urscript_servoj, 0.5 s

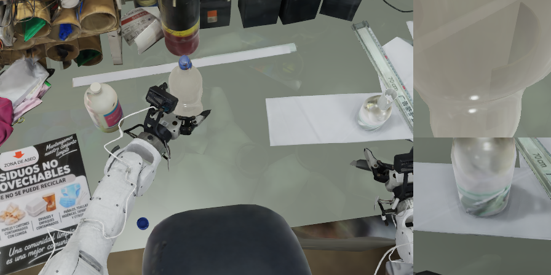R joints -38 -12 -13 -84 2 6 -54, 456 -493 81, 100 0 -7, 0 -100 0, 117. L joints 38 -90 -39 -31 59 -14 18, 649 -27 84, 76 -64 -12, -64 -76 1, 115. Camera 60 10 1230, 38 -6 -92, -14 -99 0
servoj([-0.6579, -0.2159, -0.2184, -1.4608, 0.0347, 0.1129, -0.9447]) # right
rq_move(7) # right
servoj([0.6597, -1.5661, -0.6776, -0.5444, 1.0251, -0.2433, 0.3152]) # left
rq_move(11) # left

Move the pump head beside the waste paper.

servoj([-0.6449, -0.2641, -0.2080, -1.4016, 0.0415, 0.0990, -0.9220]) # right
rq_move(5) # right
rq_move(9) # left
